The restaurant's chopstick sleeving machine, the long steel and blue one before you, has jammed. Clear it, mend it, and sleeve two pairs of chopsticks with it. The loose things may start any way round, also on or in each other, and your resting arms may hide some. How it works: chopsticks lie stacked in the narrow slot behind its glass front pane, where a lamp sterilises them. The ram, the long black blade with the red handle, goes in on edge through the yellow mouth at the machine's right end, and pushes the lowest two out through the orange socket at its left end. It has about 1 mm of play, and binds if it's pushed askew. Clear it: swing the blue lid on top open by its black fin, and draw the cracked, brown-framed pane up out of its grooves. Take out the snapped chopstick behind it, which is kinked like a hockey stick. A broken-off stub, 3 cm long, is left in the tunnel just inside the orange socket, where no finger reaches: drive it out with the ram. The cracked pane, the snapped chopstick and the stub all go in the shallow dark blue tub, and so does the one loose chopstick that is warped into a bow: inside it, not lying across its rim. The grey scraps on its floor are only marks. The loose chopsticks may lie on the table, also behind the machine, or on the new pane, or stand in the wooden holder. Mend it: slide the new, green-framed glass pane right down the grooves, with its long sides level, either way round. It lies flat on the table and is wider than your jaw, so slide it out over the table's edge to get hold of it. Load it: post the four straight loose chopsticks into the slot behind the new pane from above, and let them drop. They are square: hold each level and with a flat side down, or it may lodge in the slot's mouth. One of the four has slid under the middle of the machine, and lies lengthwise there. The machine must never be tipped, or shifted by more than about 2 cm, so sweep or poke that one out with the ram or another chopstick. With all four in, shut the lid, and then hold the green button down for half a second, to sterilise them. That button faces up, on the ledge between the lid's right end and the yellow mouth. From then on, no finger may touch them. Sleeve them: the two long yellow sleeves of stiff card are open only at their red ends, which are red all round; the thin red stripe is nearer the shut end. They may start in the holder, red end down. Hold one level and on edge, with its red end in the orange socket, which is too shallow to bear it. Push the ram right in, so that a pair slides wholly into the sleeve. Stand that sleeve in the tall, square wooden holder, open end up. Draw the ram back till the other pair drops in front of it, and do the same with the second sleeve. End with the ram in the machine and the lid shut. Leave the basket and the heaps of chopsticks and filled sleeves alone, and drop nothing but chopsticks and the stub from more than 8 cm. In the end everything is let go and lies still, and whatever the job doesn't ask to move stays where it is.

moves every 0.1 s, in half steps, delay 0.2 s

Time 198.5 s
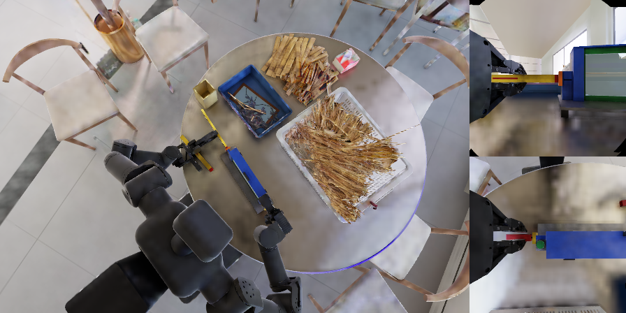C578 R544844248494600508584500555020e544775165 L477843355583501555500600499022e381770304

R497498510
R498496506
R498496506
R498498506
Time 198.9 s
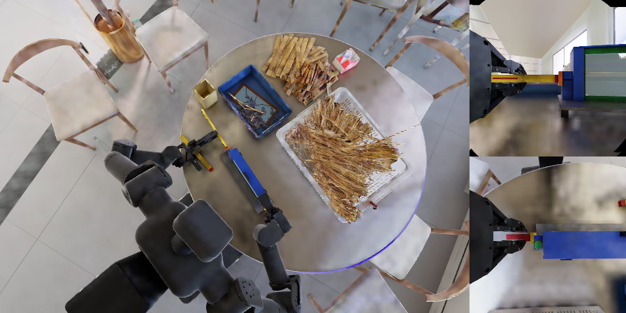C578 R544844249494599508584500555020e544776166 L477843355583501555500600499022e381770304

R499498504
R499498504
R499498504
R499498504
R499498504
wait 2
R500500500 L497500503
R501504496 L494500507
R505506489 L492498512
R509506484 L489498517
R514506475 L485498521
R515504469 L485498523
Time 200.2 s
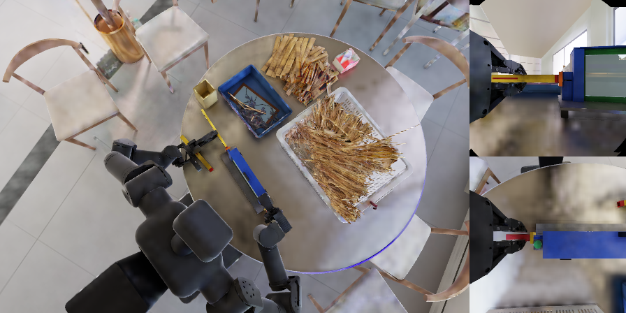C578 R544844249494599510583500556020e543775164 L476843355584501555500600498022e381770304

R518504468 L488500519
R518506468 L488500519
R521506465 L492498514
R522506461 L495498511
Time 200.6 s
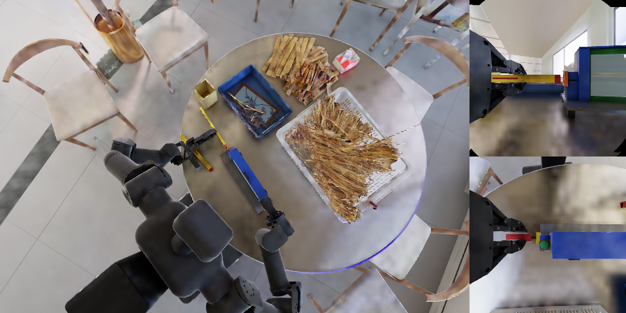C578 R547844245494599510583500556020e543774160 L474843358584501555500600498022e381769305

R523506459 L496498507
R523506459 L496498507
R523506459 L496498507
R523506459 L496498507
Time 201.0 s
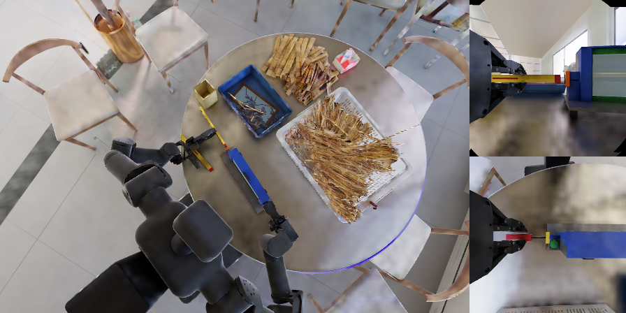C578 R551844240494599510583500556020e543771154 L474843358584501555500600499022e381769305

R521506458 L496500505
R521506458
R521506458
R523506459
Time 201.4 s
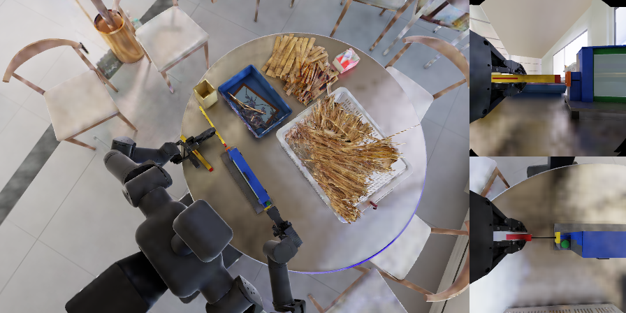C578 R555844234494599510583499556020e542768148 L474843359583501555500600499022e381769305

R521506458
R521506456
R521506456
R521506458
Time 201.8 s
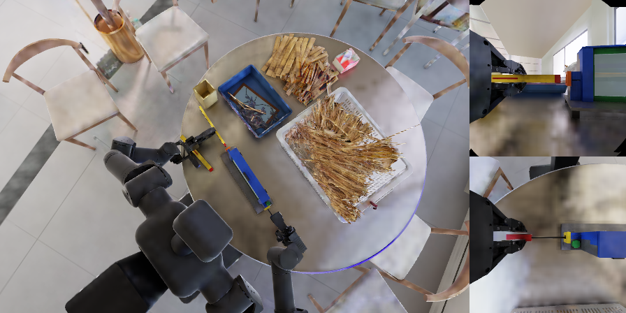C578 R559844228494599510583499556020e542764143 L474843359583501555500600499022e381769305

R525506451
R531506445
R538506434
R539506430
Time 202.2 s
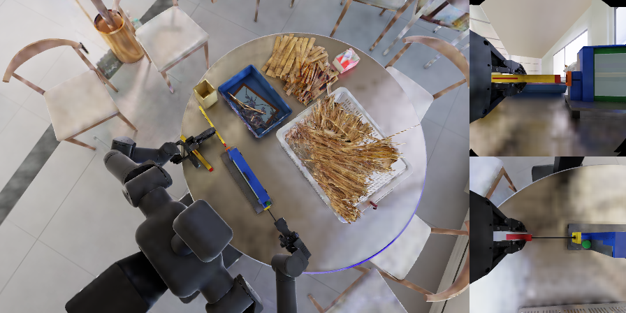C578 R563844221494599511583499556020e541758137 L474843359583501555500600499022e381769305

R541506427
R541508427
R541506427
R539506426494502500500
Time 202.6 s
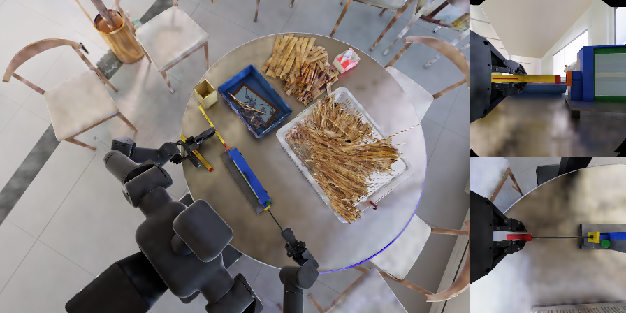C578 R570844210494599511583499556020e542749131 L474843359583501555500600499022e381769305

R539506426
R538506428
R538506428
R535506433
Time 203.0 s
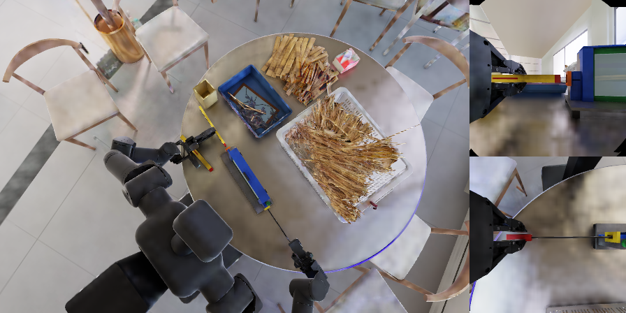C578 R578844199494599510583499556020e542740127 L474843359583501555500600499022e381769305

R521508450
R516508459
R516506461
R517504463
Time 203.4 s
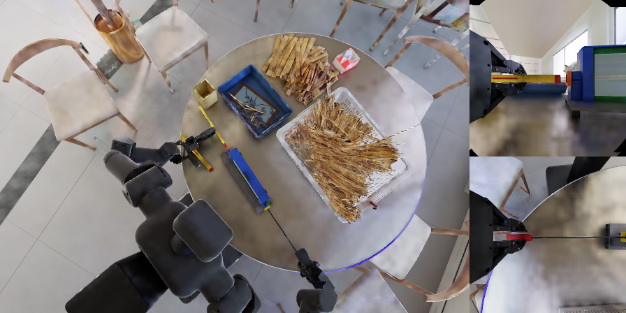C578 R583844190494599509583500556020e540736124 L474843359583501555500600499022e381769305

R512504468
R510504474
R506506479
R505506483
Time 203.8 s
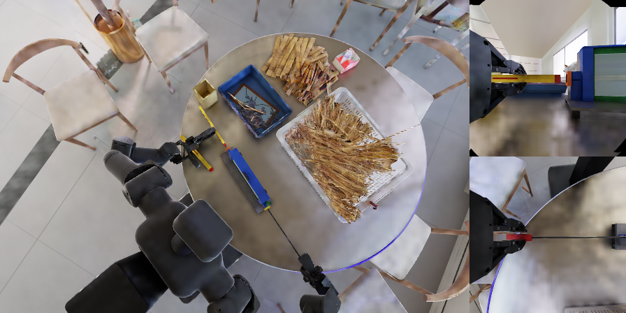C578 R586844186494599509583500555020e539737123 L474843359583501555500600499022e381769305

R505508483
R506508481500502500500
R505508483
R505508483
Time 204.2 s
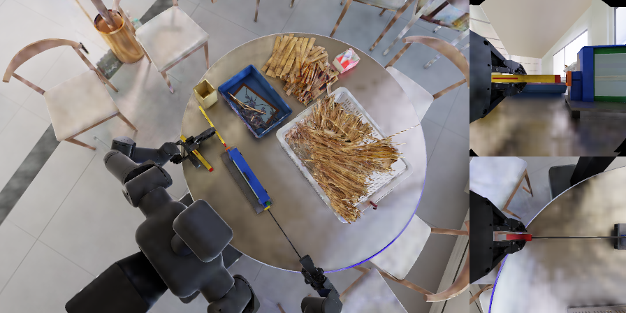C578 R588844184494599510583499556020e538737123 L474843359583501555500600499022e381769305

R506506485
R503506488498500501514
R501506490499500502510
R500504492498500501507
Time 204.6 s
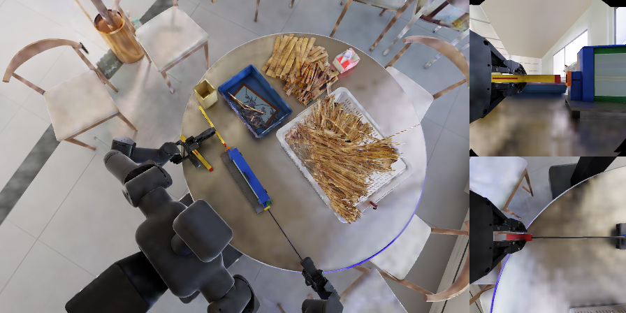C578 R588845183494599510583499555022e538737123 L474843359583501555500600499022e381769305

R500504492
R500504492
R500502494
R500502494
